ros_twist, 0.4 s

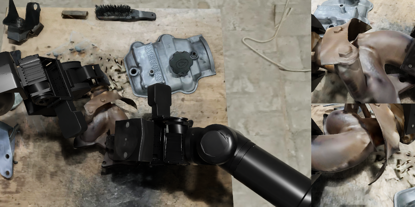R 311 123 74, -6 65 -75, 24 -72 -65, 50. L 434 217 89, 32 -37 -87, -53 70 -49, 61. Camera 183 -5 972, 27 7 -96, 26 -97 0

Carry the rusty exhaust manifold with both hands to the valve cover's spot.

right_twist: {linear: {x: 0.005, y: -0.090, z: -0.003}, angular: {x: -0.01, y: 0.00, z: 0.46}}
right_gripper: {position: 0.007}
left_twist: {linear: {x: -0.047, y: -0.036, z: -0.002}, angular: {x: 0.00, y: -0.01, z: 0.47}}
left_gripper: {position: 0.020}
